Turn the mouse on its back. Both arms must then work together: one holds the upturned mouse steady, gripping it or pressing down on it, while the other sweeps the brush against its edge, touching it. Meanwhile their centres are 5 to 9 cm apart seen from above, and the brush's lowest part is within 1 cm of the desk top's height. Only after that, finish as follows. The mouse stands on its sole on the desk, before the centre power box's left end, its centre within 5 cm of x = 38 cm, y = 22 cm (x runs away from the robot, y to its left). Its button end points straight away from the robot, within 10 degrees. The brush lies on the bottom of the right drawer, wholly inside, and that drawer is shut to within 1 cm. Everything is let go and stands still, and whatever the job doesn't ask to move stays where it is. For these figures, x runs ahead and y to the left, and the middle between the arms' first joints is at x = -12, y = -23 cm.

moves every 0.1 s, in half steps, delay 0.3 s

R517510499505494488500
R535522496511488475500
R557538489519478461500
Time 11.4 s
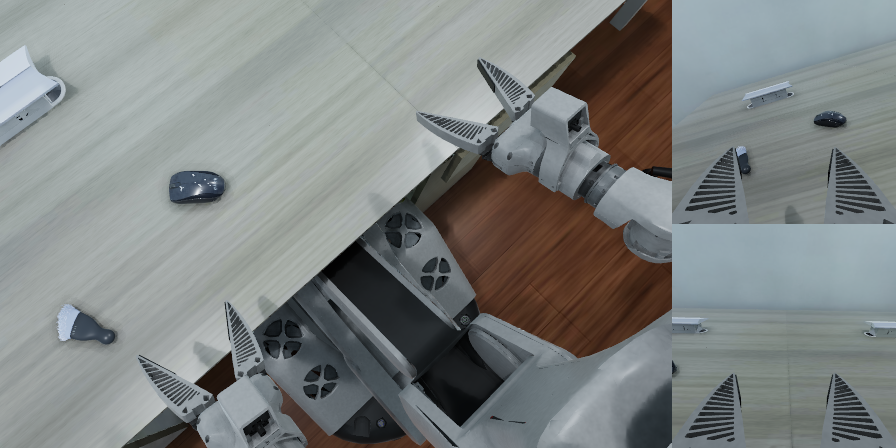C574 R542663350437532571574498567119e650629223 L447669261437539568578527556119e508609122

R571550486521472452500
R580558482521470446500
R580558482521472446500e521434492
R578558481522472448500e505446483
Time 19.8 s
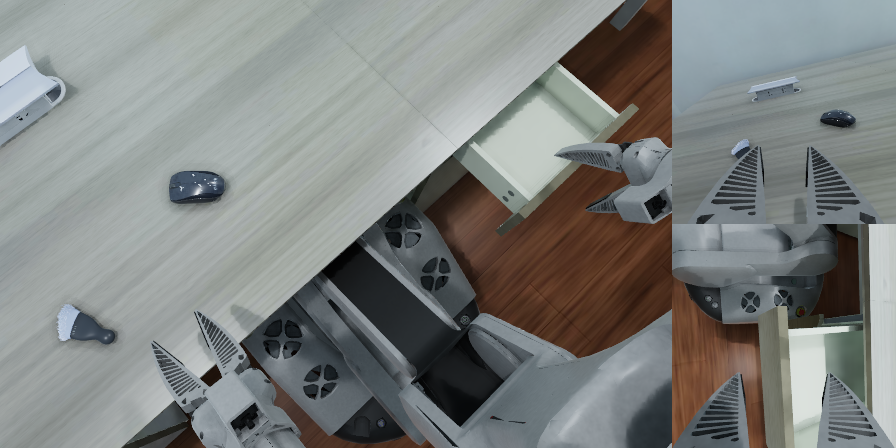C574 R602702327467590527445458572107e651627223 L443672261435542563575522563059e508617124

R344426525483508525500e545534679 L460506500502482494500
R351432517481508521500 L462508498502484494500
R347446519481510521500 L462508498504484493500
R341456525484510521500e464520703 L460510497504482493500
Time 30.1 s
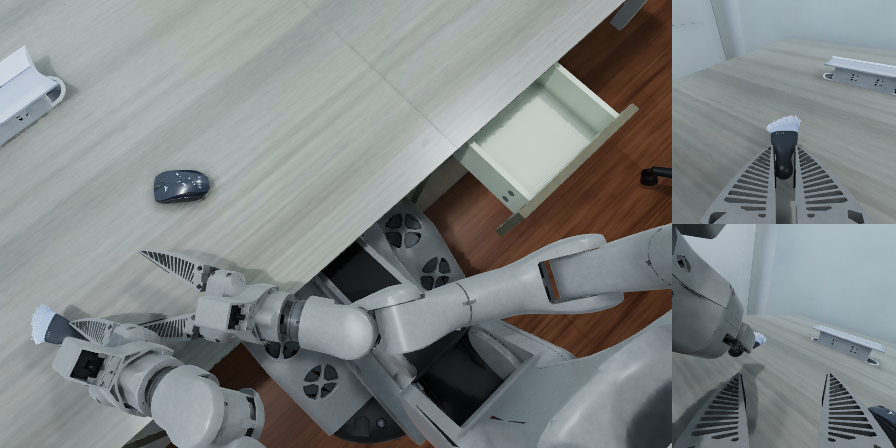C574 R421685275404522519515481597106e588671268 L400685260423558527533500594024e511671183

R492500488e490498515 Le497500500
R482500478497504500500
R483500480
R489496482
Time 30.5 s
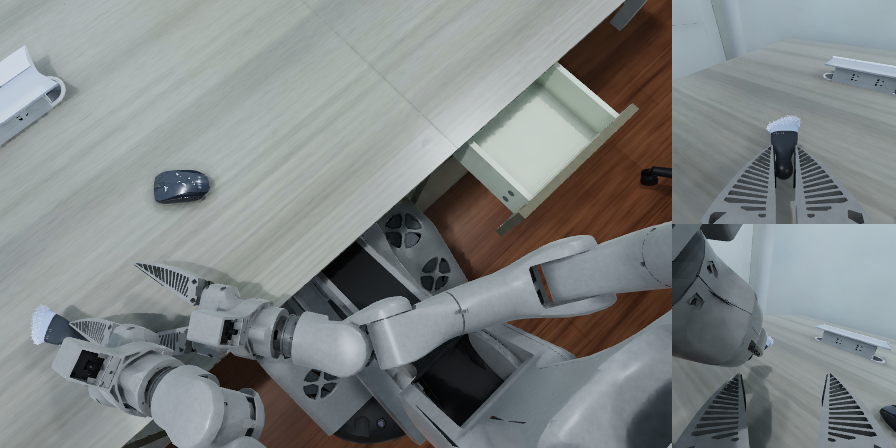C574 R420685272404522520517484597106e586670268 L400685260423558527533500594024e511671183

hold
hold
hold
hold
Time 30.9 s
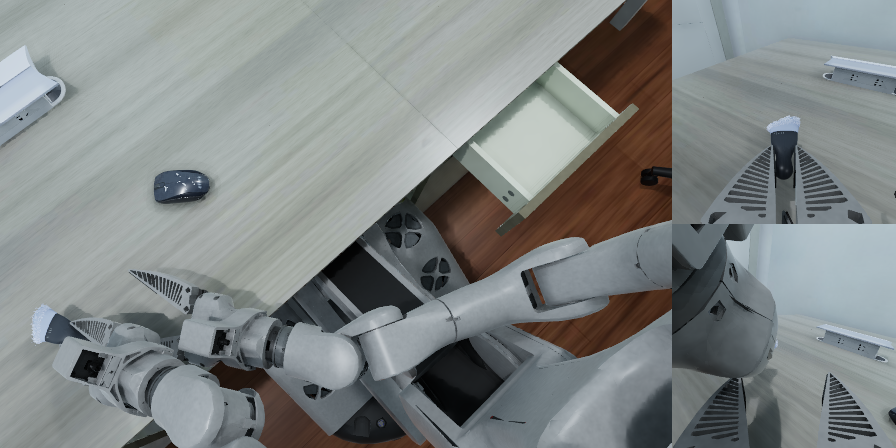C574 R418685269405522521518485597106e583670267 L400685260423558527533500594024e511671183

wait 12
R511498521497498500500
R522496541493496499500
R532498563492496501500
R536502564490494499500
R538504560490494499500
R538502560490494499500
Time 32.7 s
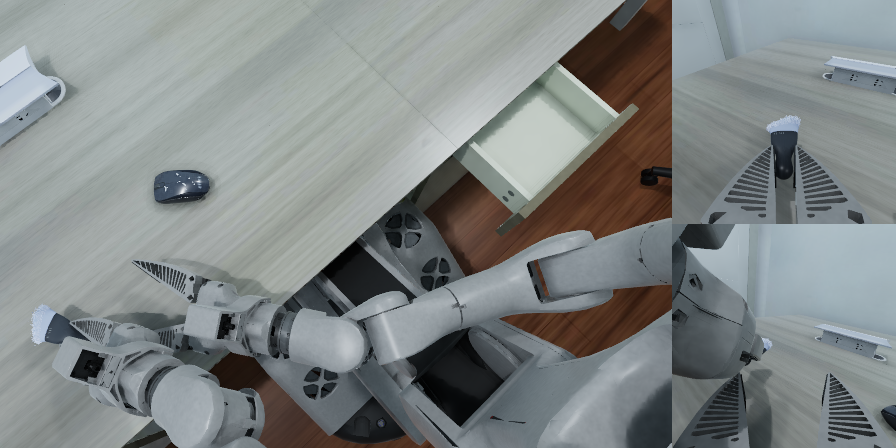C574 R420684274404522519517488598106e585671271 L400685260423558527533500594024e511671183

R539504561491494498500
R538500560493496499500
R538506560493494499500e539498529
R539508561494490500500
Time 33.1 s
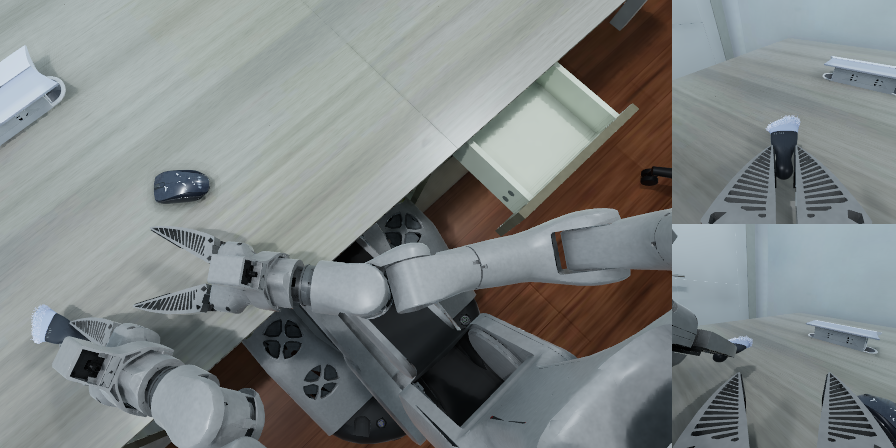C574 R426683287404523513513495599106e593672279 L400685260423558527533500594024e511671183

R537508557496490499500
R537512557499490499500
R538512560500488500500
R536512562501488499500
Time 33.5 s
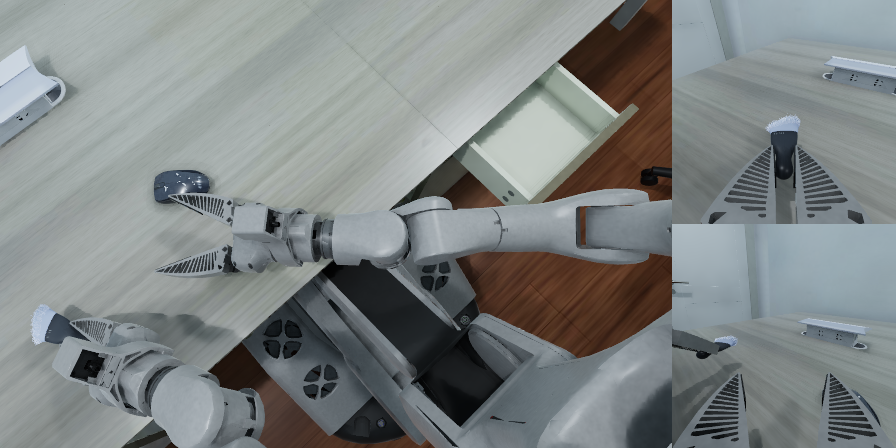C574 R433683299403523507508500600106e600671287 L400685260423558527533500594024e511671183

R533512562501490499500
R527508556501490499500
R524508548501492499500
R521504540503494500500
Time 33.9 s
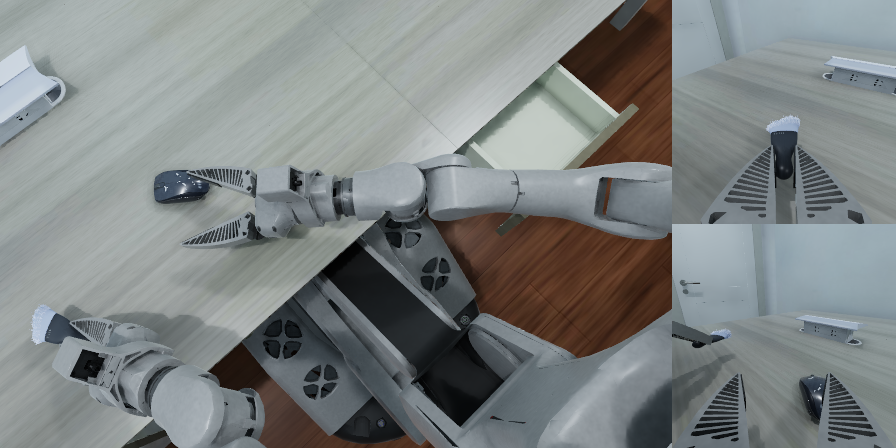C574 R440685310403523499500501600106e607668295 L400685260423558527533500594024e511671183

R516502530501494501500
R511500526
R510500525500496500500
R508500518
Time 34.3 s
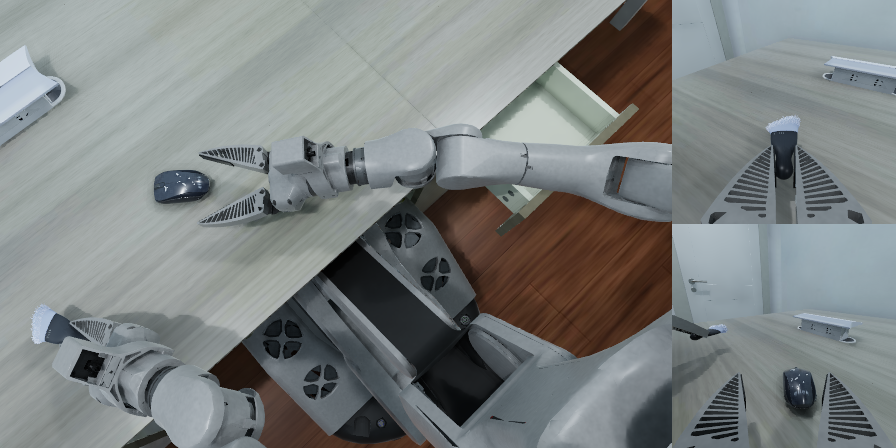C574 R444686318403524494494500600106e610666301 L400685260423558527533500594024e511671183

R507498517e499500501
R506498514
R506504511500498500500
R509508511
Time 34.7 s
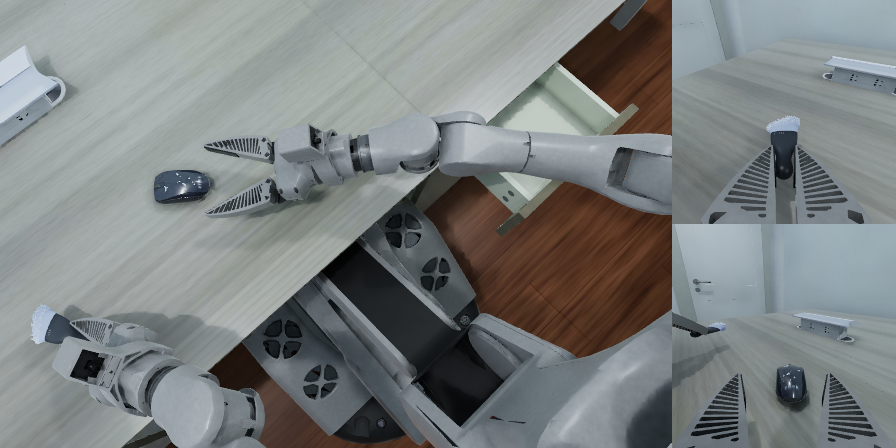C574 R446686322403523492492500600106e611665304 L400685260423558527533500594024e511671183

R508504512501498499500
R505502507
R502500504
R502498504
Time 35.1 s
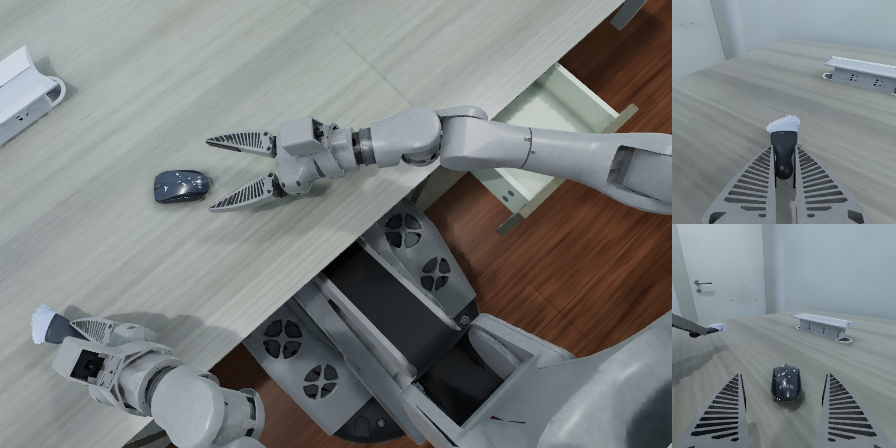C574 R447686324403523491491501600106e611665304 L400685260423558527533500594024e511671183

R502498504
hold
hold
hold
R480518498500502500500
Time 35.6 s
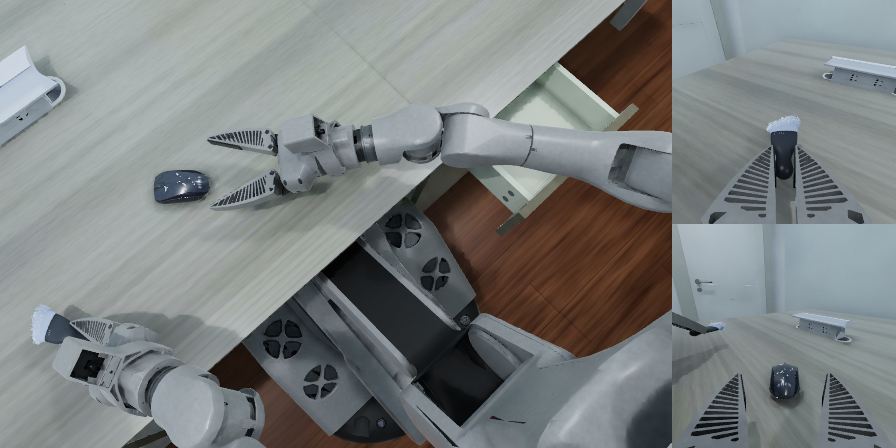C574 R447687325403524491490500600106e610665304 L400685260423558527533500594024e511671183

R459534495500506500500
R467524495
R469514496500504503500
R467520498501504501500
R464522495500504500500
R470516498
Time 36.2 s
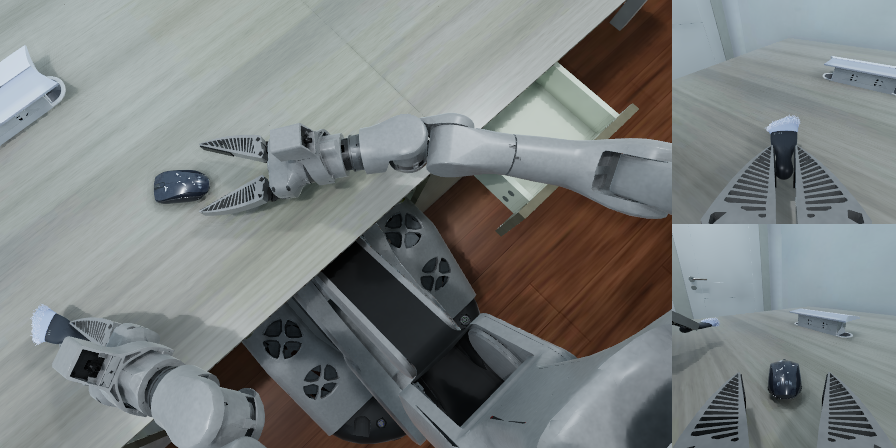C574 R442692324403524493493501600106e606666302 L400685260423558527533500594024e511671183

R476512497501504501500
R480508498
R484506497
R486504501
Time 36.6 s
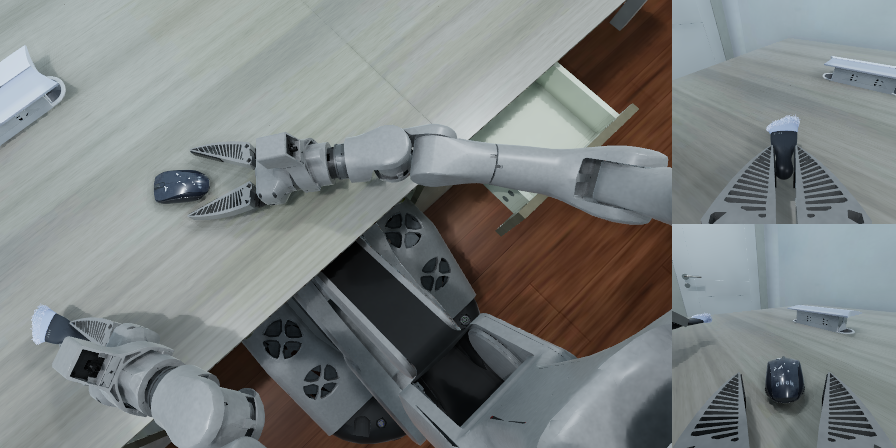C574 R436696324403524495495501600106e600667300 L400685260423558527533500594024e511671183

R487504499
R487504497
R487504497
R487504497
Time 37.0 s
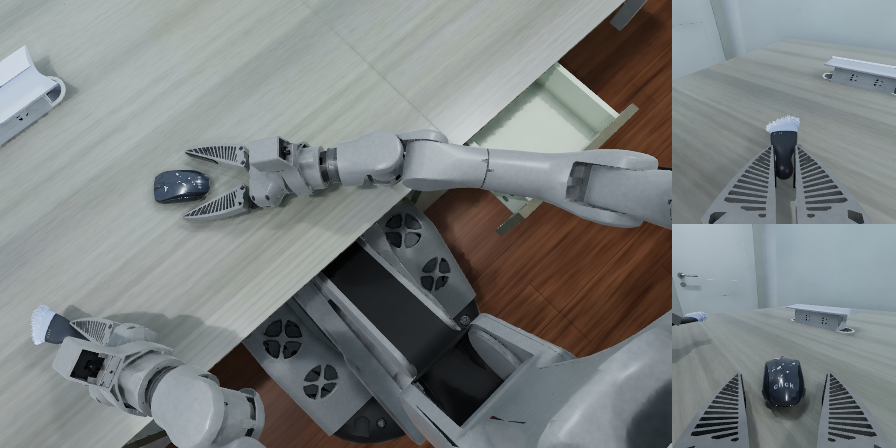C574 R434698324403524496496501600106e597668299 L400685260423558527533500594024e511671183

R493502496
R496500496
hold
R498498496
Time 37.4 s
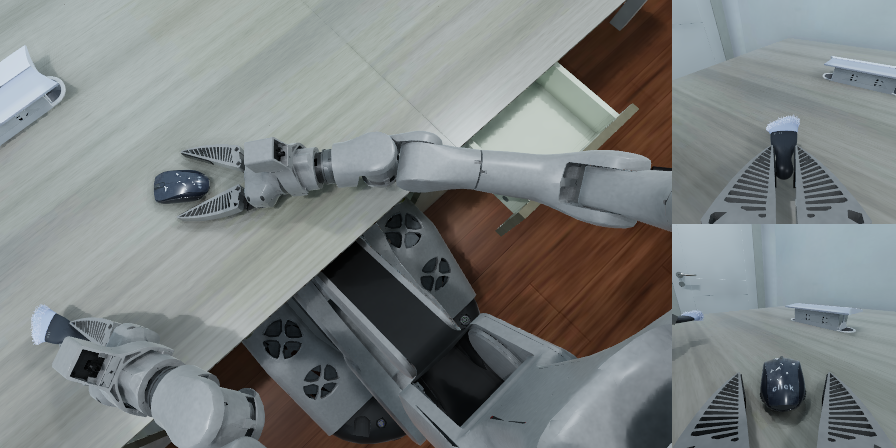C574 R432699324403524496497501600106e595668299 L400685260423558527533500594024e511671183

R498498496
hold
hold
hold
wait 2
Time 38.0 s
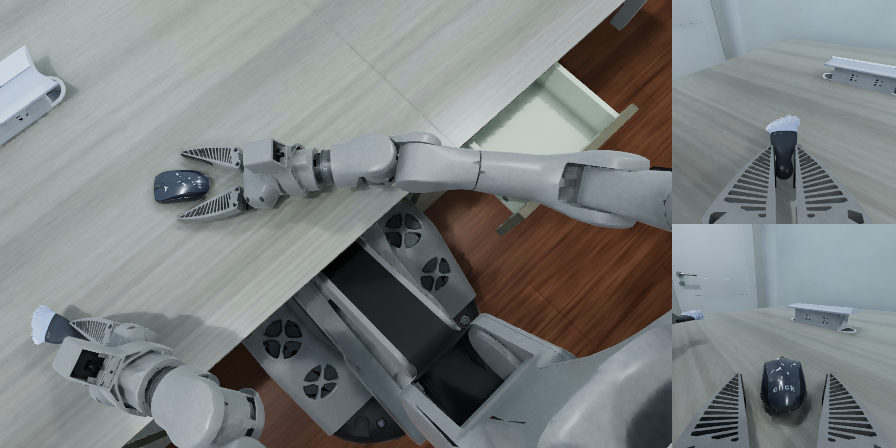C574 R431699324403524496496501600106e595668299 L400685260423558527533500594024e511671183

R500500500500500500460
R500500500500500500460
R500500500500500500460
R500500500500500500460
R500500500500500500460
R500500500500500500460
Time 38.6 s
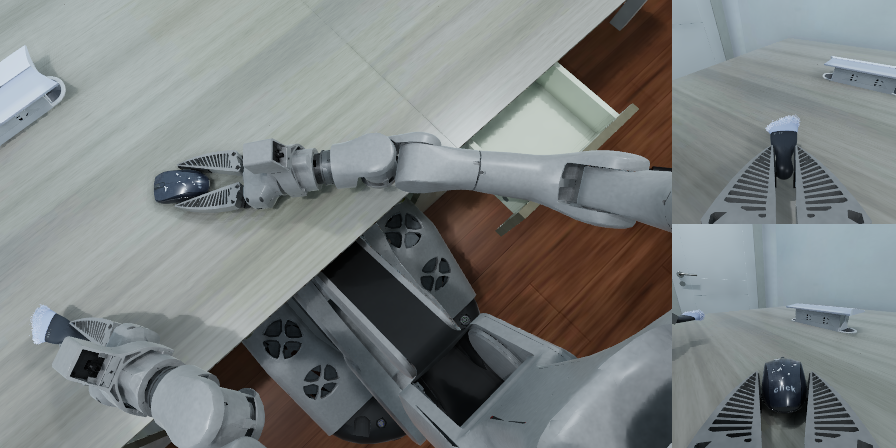C574 R431699323403524496496500600061e595668299 L400685260423558527533500594024e511671183

R500500500500500500460
hold
hold
hold
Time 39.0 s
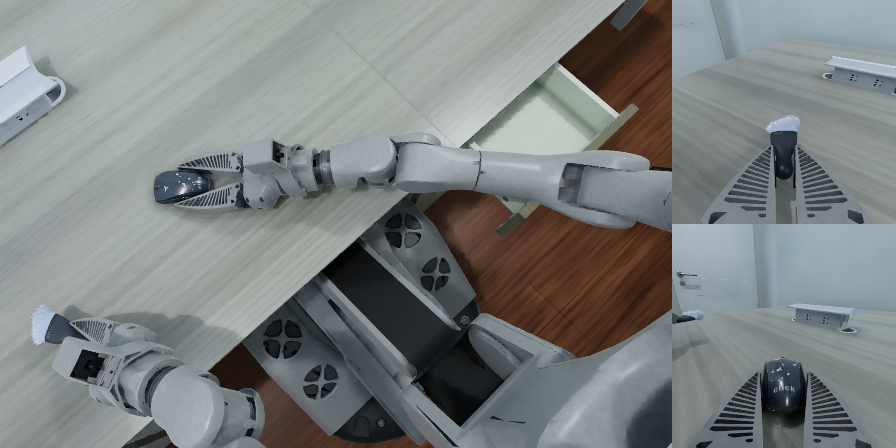C574 R431699323403524496496500600059e595668299 L400685260423558527533500594024e511671183

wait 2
R500474500504498501490
R500448500510498501490
R511436502524498500490
R523434501536496502490
R534458498538496502490
R539482495540498500490
R542498492540498500490
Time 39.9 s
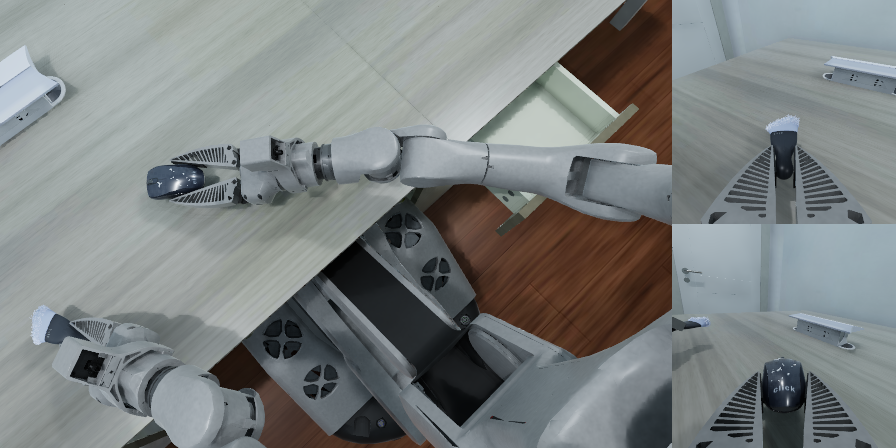C574 R432688322403523497494489599059e598667302 L400685260423558527533500594024e511671183

R543502490538496499490
R543498490537496501490 L507498504500506500490
R542496489538498502490e548490500 L512498508500510500490
R543496487538498502490 L525498514499518499490
